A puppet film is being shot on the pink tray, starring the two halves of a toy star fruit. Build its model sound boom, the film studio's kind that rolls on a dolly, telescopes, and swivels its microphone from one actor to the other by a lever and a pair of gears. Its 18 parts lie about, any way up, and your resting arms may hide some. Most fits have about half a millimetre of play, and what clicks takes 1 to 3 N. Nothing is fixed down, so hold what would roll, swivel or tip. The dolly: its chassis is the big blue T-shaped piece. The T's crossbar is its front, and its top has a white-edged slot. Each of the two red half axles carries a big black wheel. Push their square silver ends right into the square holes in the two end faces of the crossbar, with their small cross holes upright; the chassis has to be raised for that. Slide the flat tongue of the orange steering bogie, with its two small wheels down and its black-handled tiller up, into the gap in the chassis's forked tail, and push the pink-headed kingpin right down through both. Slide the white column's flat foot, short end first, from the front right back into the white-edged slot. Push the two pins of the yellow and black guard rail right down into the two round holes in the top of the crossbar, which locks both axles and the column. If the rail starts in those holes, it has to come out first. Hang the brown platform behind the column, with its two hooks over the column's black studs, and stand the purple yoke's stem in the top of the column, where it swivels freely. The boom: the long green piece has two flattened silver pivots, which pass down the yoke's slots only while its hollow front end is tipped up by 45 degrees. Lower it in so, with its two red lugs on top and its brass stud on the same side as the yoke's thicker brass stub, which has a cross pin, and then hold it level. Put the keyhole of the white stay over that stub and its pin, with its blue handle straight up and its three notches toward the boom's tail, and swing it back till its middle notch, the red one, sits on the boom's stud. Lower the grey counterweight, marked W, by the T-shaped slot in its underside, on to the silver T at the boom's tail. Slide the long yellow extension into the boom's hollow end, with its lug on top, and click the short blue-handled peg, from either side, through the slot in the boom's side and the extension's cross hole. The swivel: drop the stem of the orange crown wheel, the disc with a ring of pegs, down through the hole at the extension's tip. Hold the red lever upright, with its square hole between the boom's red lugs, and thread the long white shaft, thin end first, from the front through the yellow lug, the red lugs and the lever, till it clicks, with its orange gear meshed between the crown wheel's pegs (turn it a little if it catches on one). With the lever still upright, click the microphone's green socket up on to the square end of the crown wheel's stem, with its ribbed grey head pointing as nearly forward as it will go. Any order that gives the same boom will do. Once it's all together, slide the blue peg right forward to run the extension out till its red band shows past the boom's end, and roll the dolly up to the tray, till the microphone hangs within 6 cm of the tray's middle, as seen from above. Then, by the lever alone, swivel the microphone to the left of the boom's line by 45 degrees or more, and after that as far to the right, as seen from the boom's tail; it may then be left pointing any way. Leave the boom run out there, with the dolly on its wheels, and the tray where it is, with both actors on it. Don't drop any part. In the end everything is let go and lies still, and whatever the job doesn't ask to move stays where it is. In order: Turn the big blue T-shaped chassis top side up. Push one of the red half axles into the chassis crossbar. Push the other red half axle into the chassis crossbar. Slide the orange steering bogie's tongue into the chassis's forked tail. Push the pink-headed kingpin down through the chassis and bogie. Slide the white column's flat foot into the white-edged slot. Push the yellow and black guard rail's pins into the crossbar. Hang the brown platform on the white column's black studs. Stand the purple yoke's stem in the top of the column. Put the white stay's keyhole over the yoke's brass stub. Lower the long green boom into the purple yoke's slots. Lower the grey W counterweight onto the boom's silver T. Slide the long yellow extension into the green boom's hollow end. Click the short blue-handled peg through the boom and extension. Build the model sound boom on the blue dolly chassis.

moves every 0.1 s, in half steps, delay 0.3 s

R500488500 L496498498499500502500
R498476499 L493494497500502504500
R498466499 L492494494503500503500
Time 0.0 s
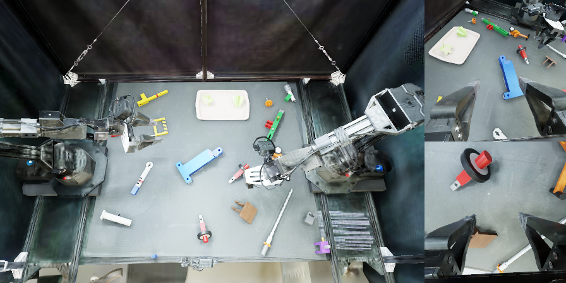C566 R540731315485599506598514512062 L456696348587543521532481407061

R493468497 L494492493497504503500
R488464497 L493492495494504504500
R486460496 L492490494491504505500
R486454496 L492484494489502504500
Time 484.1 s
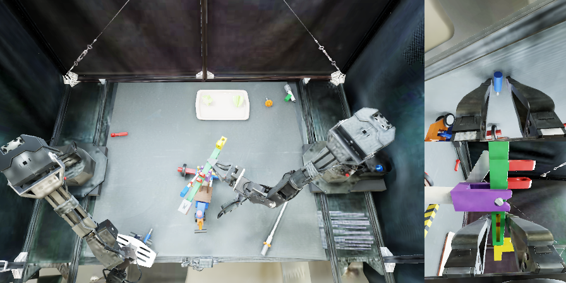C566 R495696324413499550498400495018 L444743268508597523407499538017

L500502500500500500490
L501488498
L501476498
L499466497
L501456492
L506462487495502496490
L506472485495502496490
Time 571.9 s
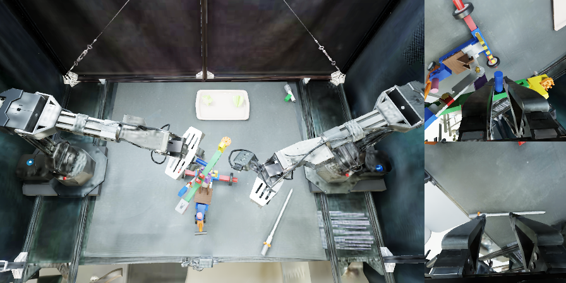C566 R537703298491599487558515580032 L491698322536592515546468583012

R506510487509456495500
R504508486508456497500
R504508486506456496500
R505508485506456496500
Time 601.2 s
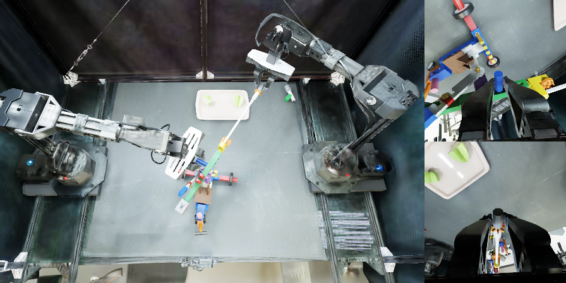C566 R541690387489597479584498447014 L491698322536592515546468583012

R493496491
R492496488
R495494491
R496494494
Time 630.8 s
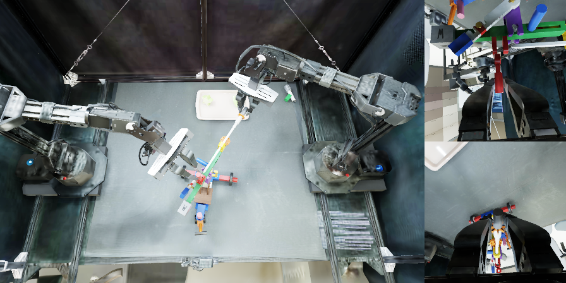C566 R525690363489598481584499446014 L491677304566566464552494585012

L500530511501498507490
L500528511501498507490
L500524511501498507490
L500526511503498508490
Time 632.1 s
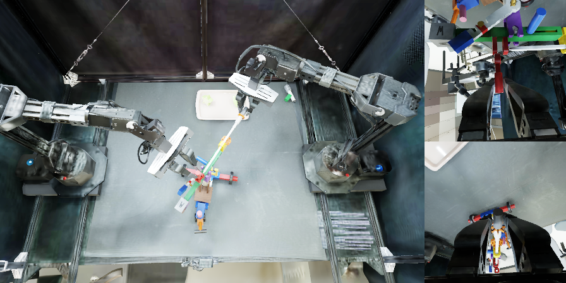C566 R525690363489598481584499446014 L490677305563571467551495586012

L508494497
L506494496
L506492496
L504496495
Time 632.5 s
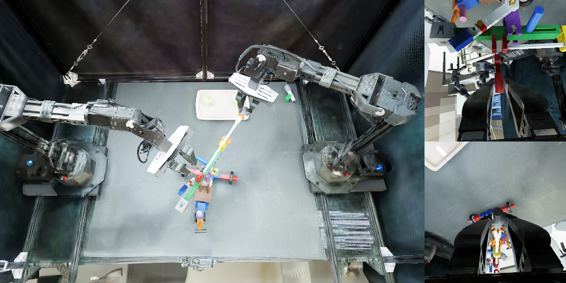C566 R525690363489598481584499446014 L490676306562571467551495586012

L506494496
L504492495
L503494497
L503494497
L503494499
L503496499
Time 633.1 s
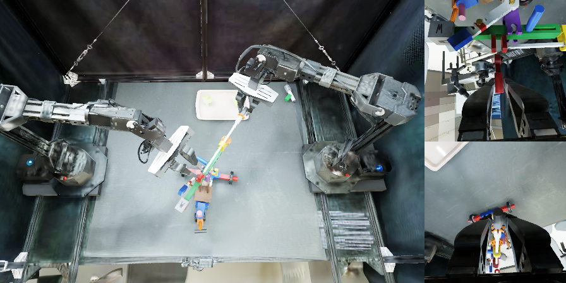C566 R525690363489598481584499446014 L491676306563571467551495586012

L500496500
L500496500
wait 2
L501502503
L499504506502502501490
L501506509502504501490
L499510513
L500506511
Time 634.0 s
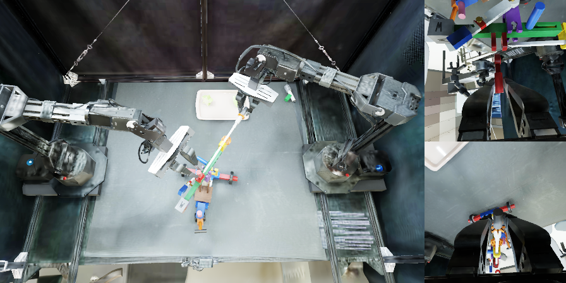C566 R525690363489598481584499446014 L491676305563570467551494586012

L499506513
L499506508
L499506508
L498506510
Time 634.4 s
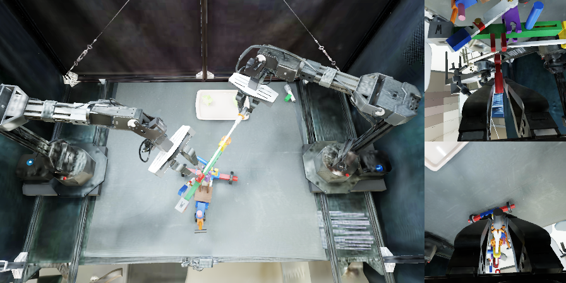C566 R525690363489598481584499446014 L491676305563570466554493584012

L498506510
L499506508
L498506504
L497506501
L498504499
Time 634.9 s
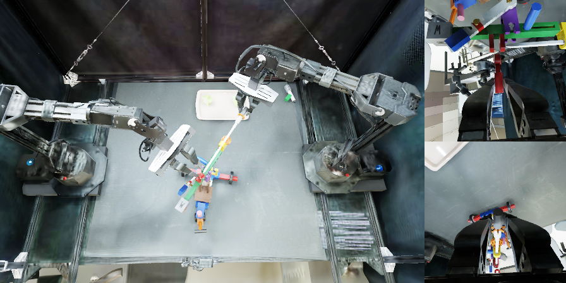C566 R525690363489598481584499446014 L491676306563570466553493585012

L498504499
hold
hold
hold
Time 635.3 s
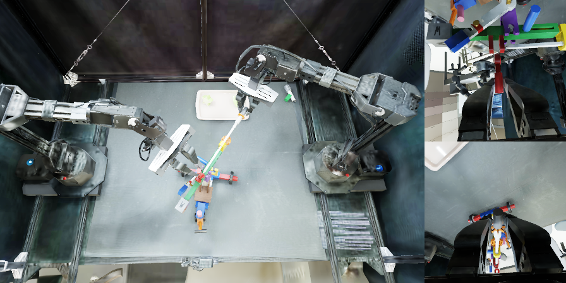C566 R525690363489598481584499446014 L491676306562570466553494585012

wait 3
L500502500
hold
L500504500
L500504500
L499506502
L499504502
L499504502
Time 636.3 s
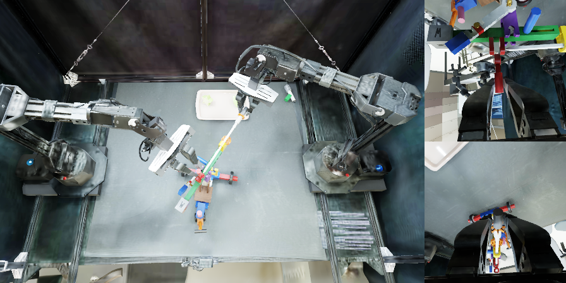C566 R525690363489598481584499446014 L491677306562571466553494585012

L501506503
L499504502
hold
hold
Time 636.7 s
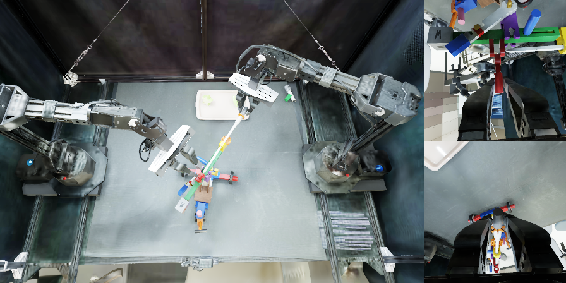C566 R525690363489598481584499446014 L490678307562571466553494585012

hold
hold
hold
L502502501
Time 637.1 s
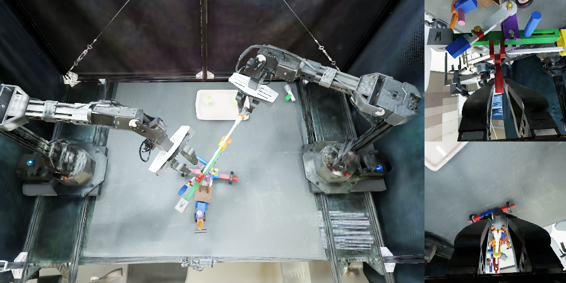C566 R525690363489598481584499446014 L490679307562571466553494585012

L500506500
L500512500
L500516500
L502514501
L502514501
L500508500
L499508502
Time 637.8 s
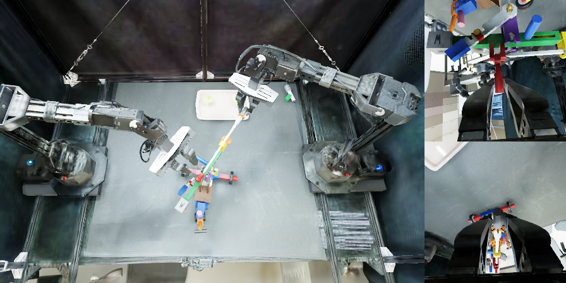C566 R525690363489598481584499446014 L490680307562570466553494585012

hold
hold
hold
hold
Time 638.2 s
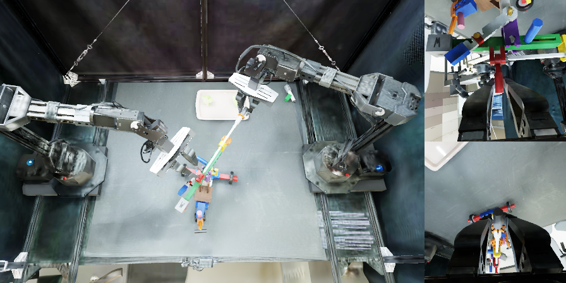C566 R525690363489598481584499446014 L490681307562570466553494585012

R498500499501498503490
R494500499504498506490
R494500498504500506490
R498500495
R499500493
R499500493
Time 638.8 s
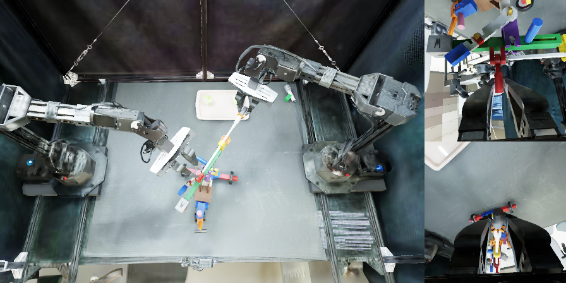C566 R524690364487598482584501446014 L490682307562570466553494585012

R499500491
R499500491
R499500491
R499500493
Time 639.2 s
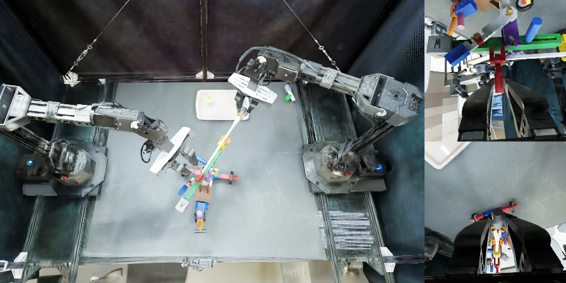C566 R524690363486598483585502447014 L490682307562570466553494585012

R501500494
R500500496
R502500496
R502500496
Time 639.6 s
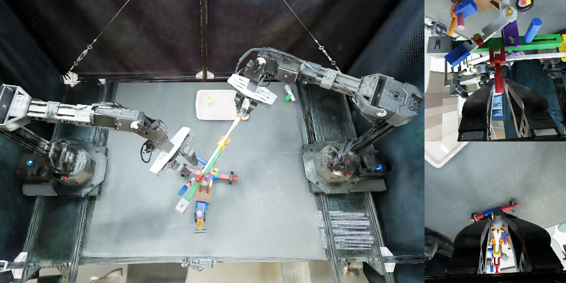C566 R523690362486598483585502447014 L490682307562571466553494585012

hold
hold
hold
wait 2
R498500499
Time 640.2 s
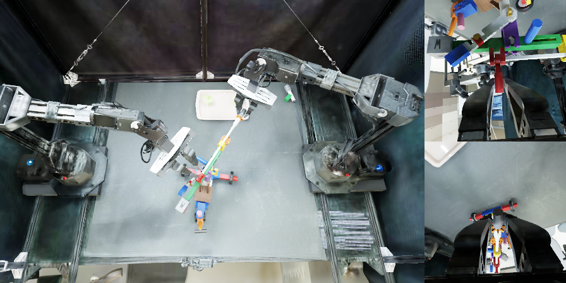C566 R524690362486598483585503447014 L490682307562571466553494585012

R497500497
R498502495
R495500496
R497502497
R497498497
R497500497
R495502496
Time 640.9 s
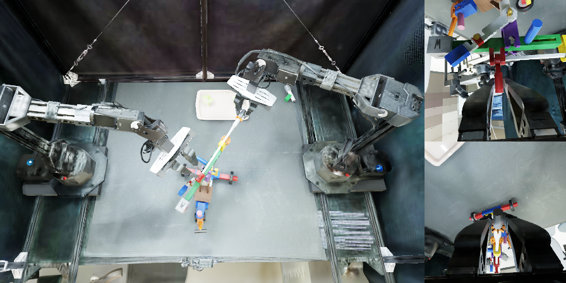C566 R523690361486598483584503447014 L490682307562571466553494585012

R495500496
R496500494
R495500496
R495500496
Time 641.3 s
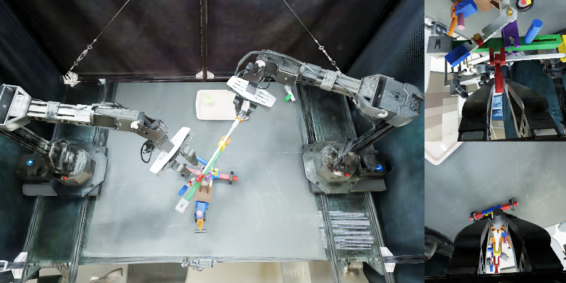C566 R523690360486598483584503446014 L490682307562571466553494585012

R495500496
R494500493
R492500492
R492502492
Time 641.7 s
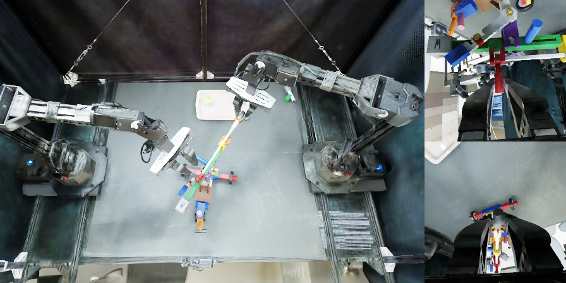C566 R522690359486598483584503446014 L490682307562571466553494585012

R492502492
R491502490
R491502490
R491502490
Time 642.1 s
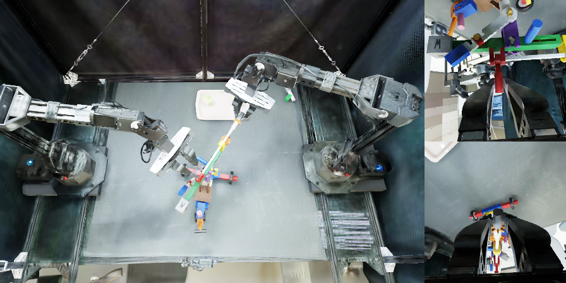C566 R522690358486598483584503446014 L490682307562571466553494585012

R494502493
R494502498
R496502500
R496500500
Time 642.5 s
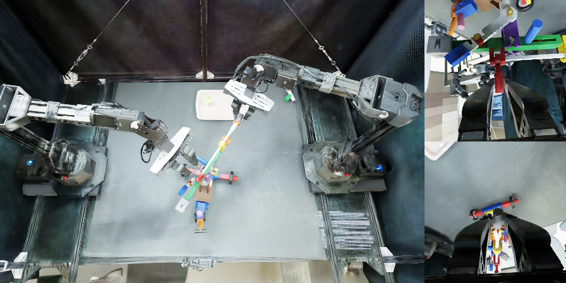C566 R521690357486598483584503446014 L490682307562571466553494585012

R496502500
R496502500
hold
hold
hold
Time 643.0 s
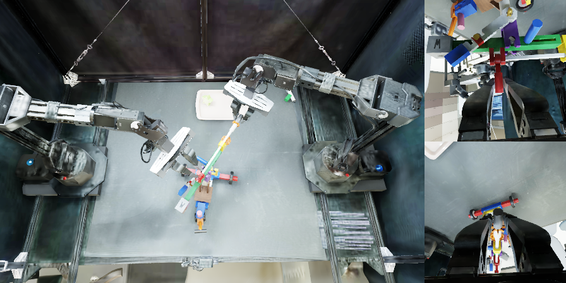C566 R521691356486598483584502446014 L490682307562571466553494585012

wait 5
R496500494
R494500489
R492500488
R491500485
R491500485
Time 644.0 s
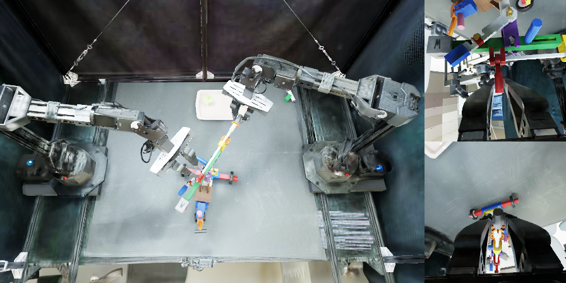C566 R520691356486598483584502447014 L490682307562571466553494585012

R492502483
R492500488
R493500491
R492500488
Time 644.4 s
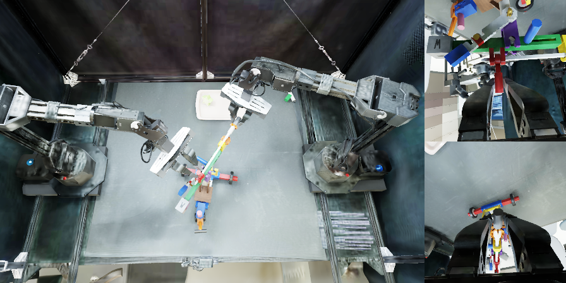C566 R519691354486598483584502447014 L490682307562571466553494585012

R492500488
R494500489
R493500491
R494500489
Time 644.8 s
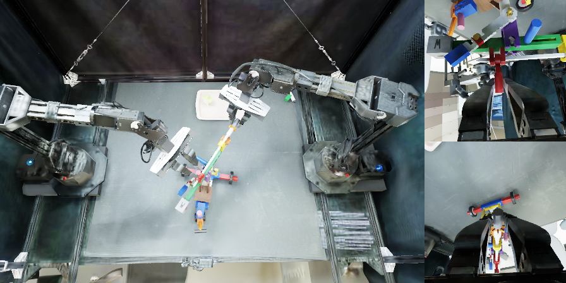C566 R518691352486598483585502447014 L490682307562571466553494585012

R494500489
R495500491
R495500491
R493500491
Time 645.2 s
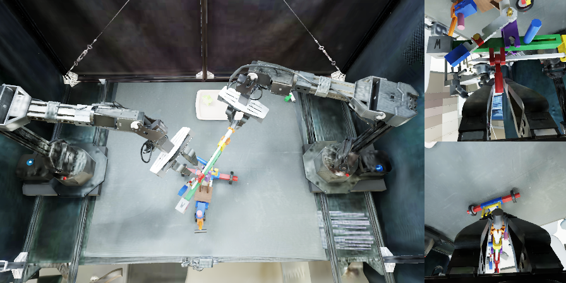C566 R517691351486598483585502447014 L490682307562571466553494585012

R497500492
R495500491
R494500489
R495500491
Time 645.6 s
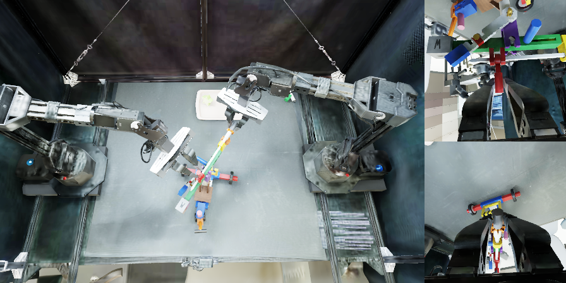C566 R516691350486598483585502447014 L490682307562571466553494585012

R498500495
R500500496
hold
hold
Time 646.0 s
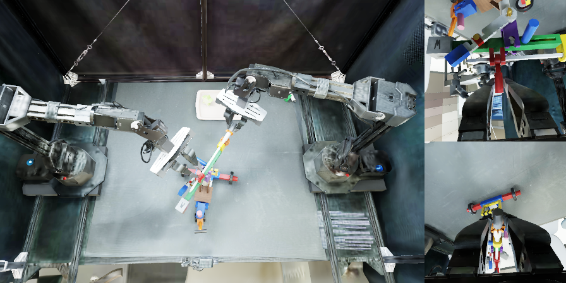C566 R515691349486598483585502447014 L490682307562571466553494585012

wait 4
R497498497499500497490
R497500492496500494490
R496500494
R498500495
R497502492
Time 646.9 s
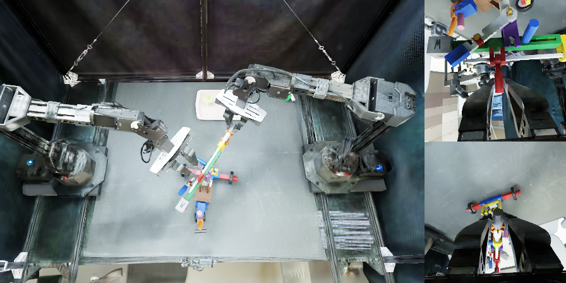C566 R515691348487598483585502447014 L490682307562571466553494585012

R495502491
R495502491
R496502489
R494502489
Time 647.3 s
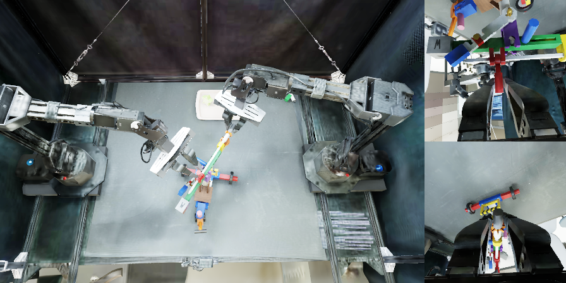C566 R515691348489598482585500447014 L490682307562571466553494585012

R497500492
R497502492
R496500494
R495502491
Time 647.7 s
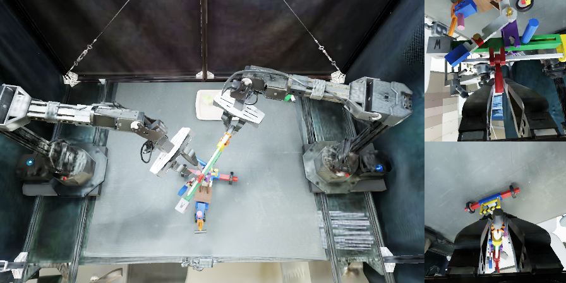C566 R514691346489598482585500447014 L490682307562571466553494585012

R496500494
R498500495
hold
hold
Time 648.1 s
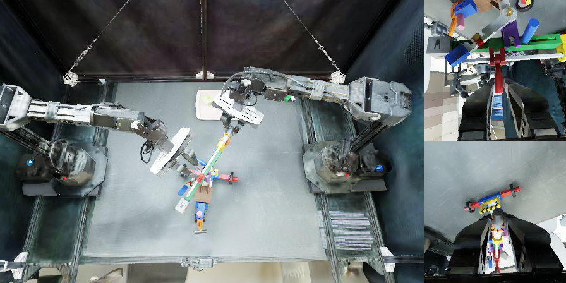C566 R514691346489598482585500447014 L490682307562571466553494585012

R499500497498500499518
R499500497498500499518
R499500497498500499515
hold
R500500504
